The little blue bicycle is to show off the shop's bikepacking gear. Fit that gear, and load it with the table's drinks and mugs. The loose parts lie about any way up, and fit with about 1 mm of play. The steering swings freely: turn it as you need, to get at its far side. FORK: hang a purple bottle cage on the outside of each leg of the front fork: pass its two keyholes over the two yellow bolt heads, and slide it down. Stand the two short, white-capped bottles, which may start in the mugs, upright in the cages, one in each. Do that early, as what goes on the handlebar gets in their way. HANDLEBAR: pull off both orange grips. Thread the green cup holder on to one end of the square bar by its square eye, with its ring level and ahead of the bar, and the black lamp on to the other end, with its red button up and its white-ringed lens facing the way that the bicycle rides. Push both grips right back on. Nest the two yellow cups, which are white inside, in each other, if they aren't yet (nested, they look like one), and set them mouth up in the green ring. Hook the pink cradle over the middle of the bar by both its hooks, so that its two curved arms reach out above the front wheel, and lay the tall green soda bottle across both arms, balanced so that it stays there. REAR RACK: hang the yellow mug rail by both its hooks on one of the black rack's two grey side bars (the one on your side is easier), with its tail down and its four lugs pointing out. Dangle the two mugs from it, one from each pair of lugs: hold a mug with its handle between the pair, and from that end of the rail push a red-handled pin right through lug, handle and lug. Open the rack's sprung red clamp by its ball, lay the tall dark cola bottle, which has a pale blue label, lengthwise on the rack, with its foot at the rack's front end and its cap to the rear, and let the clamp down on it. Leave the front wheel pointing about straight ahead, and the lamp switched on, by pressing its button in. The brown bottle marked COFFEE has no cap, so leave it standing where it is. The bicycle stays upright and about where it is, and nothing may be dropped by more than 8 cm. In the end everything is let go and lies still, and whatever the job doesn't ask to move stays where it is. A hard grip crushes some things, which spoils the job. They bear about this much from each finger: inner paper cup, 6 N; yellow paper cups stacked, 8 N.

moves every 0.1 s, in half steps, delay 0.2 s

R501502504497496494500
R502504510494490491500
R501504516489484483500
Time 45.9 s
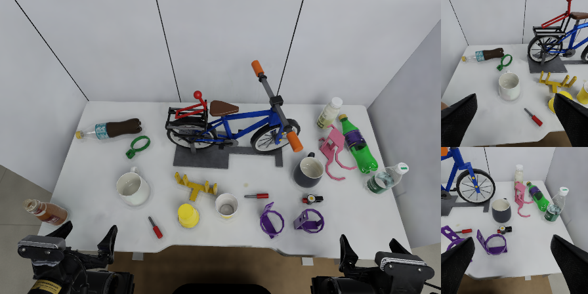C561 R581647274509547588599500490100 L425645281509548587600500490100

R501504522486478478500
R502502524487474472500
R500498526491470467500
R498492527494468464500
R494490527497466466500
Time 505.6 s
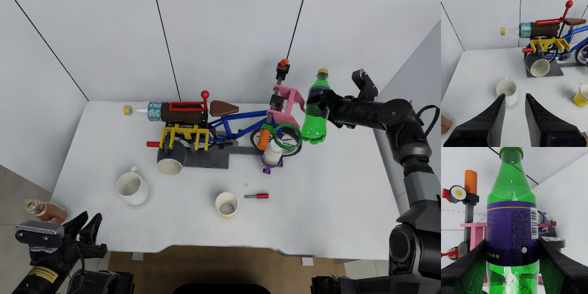C561 R567640361459563566570568478055 L427640286512548587599501486025

R500526498
R500530498
R499526496
R499528496
R500530498
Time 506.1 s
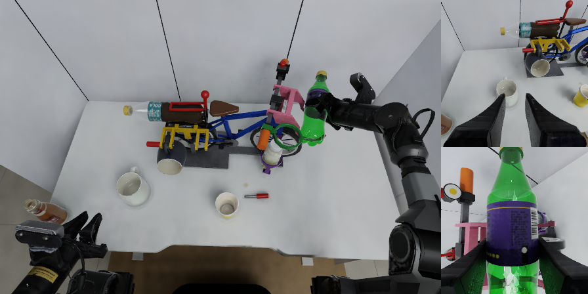C561 R567642361459562566570569479055 L427640286512548587599501486025

R500534498
R500536498
R500538498
R499538496
R499532496
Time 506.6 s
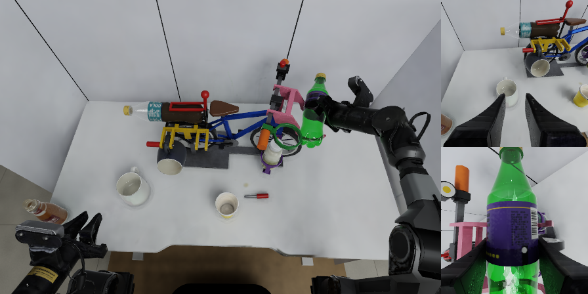C561 R567645361459562567570569479055 L427640286512548587599501486025

R499528496
R499522496
R499522496
R499522496
R499522496
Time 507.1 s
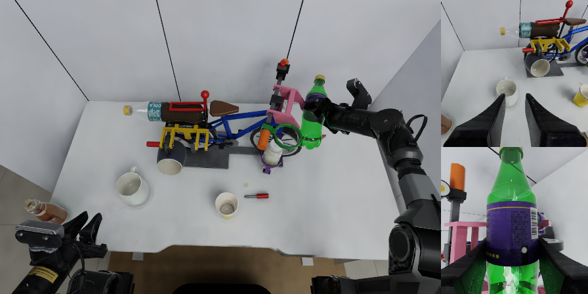C561 R567646361459562567570569479055 L427640286512548587599501486025

R497520496
R497514496
R498508498
R498504498
hold
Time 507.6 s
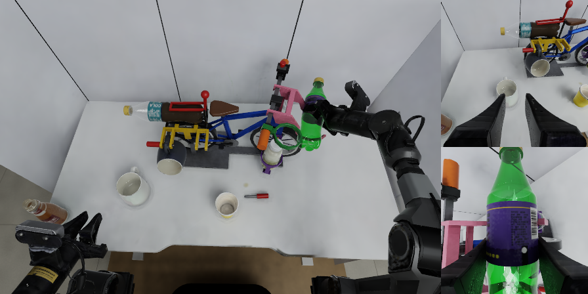C561 R567648361459563566570568479055 L427640286512548587599501486025

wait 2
R500500498500498500524
R500500498500498500524
R500502498500500500515
R502506498
R502508498
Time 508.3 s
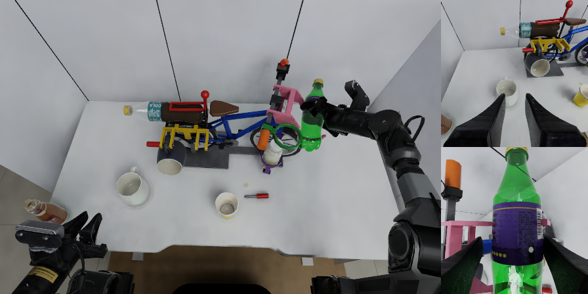C561 R566648361458562566569569479077 L427640286512548587599501486025

R502508498
R502506498
R514494484
R524482470
R529470455
R532464446
R522478462
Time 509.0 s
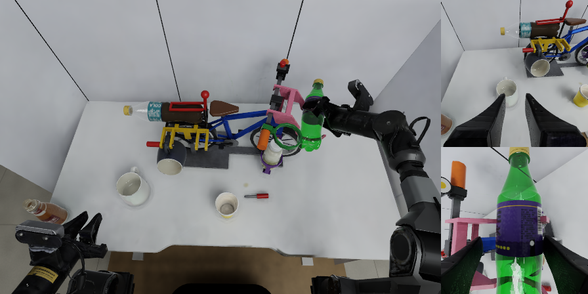C561 R569644358459561567570569480078 L427640286512548587599501486025

R511494478494500501500
R504506489494500501500
R503506493
R503504495
R503504495
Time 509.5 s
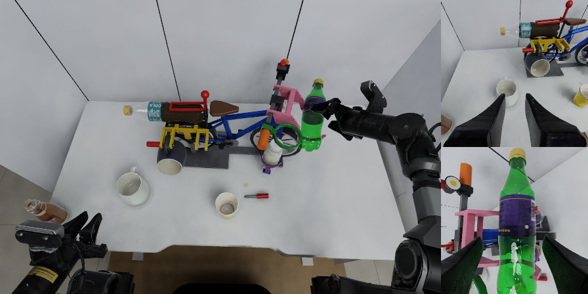C561 R571641354459562566570568480078 L427640286512548587599501486025

R504504497
hold
hold
hold
hold
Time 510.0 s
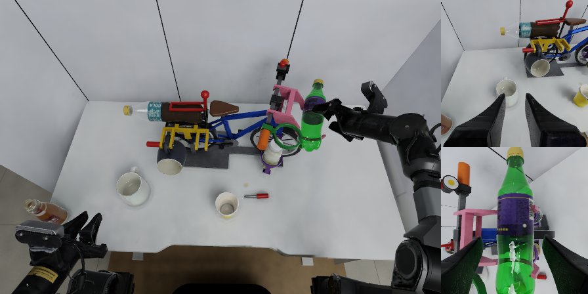C561 R572641353459563566570568479078 L427640286512548587599501486025

R504498501502502498500
R508496501504506497500
R512492500505508495500
R514490500507510493500
R514488498507508493520
R512486496509508491520
R506482489510506488509
R503478483512506486500
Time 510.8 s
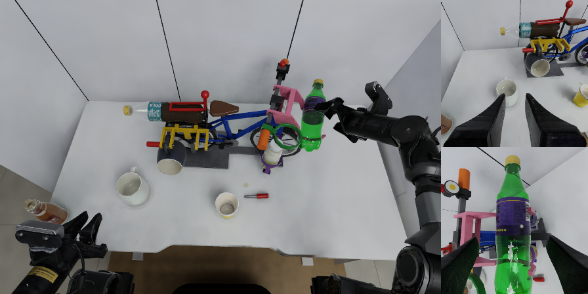C561 R574639352464562569572566478097 L427640286512548587599501486025

R493472469515504481500
R483468458519502477500
R473470444522498474500
R468472436522494474500
R472480448519494479500
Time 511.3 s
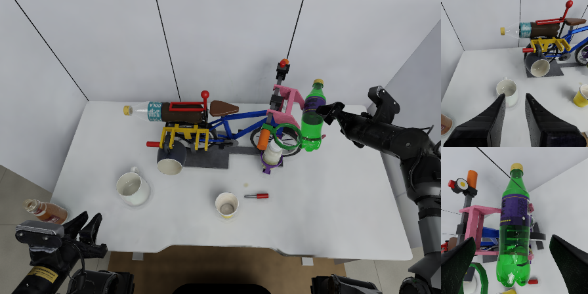C561 R572634344473559576580558483097 L427640286512548587599501486025

R469490446517492481500
R465500443517490481500
R462504441517490481500
R459512444519486481500
R455520444520484483500
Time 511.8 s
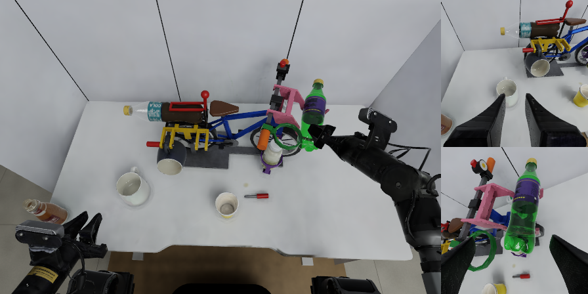C561 R564632331475554581588547496097 L427640286512548587599501486025

R455524448520484485500
R454532455518480485500
R451538461518478487500
R450540465518476487500
R443542471519474489500
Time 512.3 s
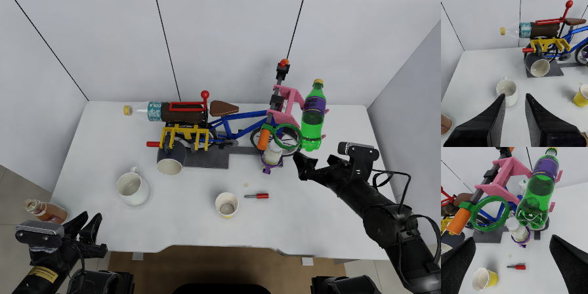C561 R555639319470548582592537512097 L427640286512548587599501486025

R439544475517472489500
R442540479515474492500
R438538481513472492500
R432542482513468490500
R437538486511470492500
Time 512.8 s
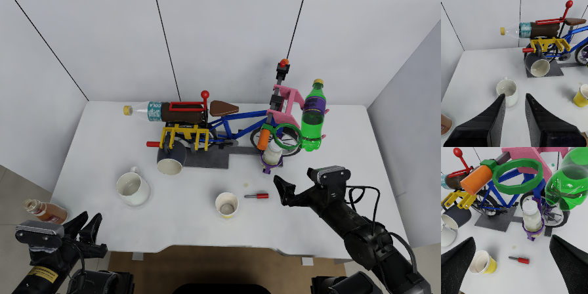C561 R544649313458544579590528533097 L427640286512548587599501486025

R437546484507470491500
R432550482504466489500
R437548484504468489500
R438552481501468492500
R438556479497466492500
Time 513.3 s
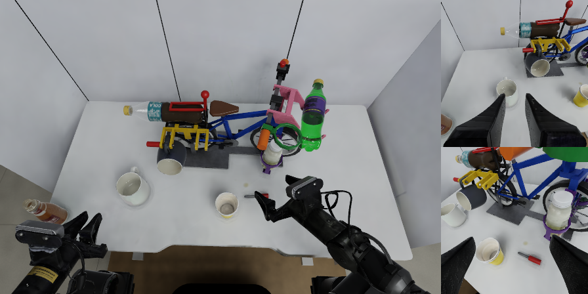C561 R532657309447544572584520550097 L427640286512548587599501486025

R437556475495466495500
R439564471491466495500
R445570470487468494500
R451566471487472494500
R464546477490480498500
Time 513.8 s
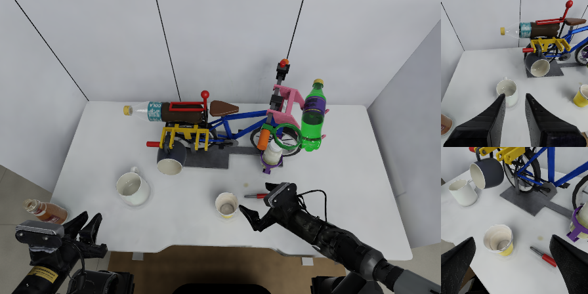C561 R521671306436551557573517567097 L427640286512548587599501486025

R469540483492486499500
R474540488490490500500
R476540490490490500500
R478532491492492501500
R481522493494494501500
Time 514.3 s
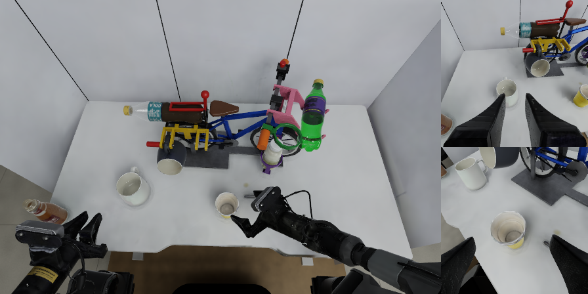C561 R515680303433557547567520571097 L427640286512548587599501486025

R482514499
R480512503
R477508506
R477506508
R477506510
